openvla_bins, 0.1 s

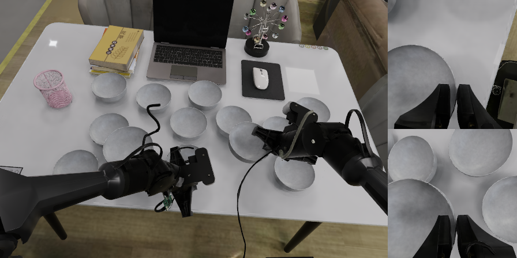R 200 49 660, -16 15 98, 89 45 8, 6. L -8 139 654, 32 28 91, 20 91 -35, 7. Camera 691, 7 -55 -83

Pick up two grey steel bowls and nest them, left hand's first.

128 128 128 128 128 128 0 128 130 129 127 127 128 0
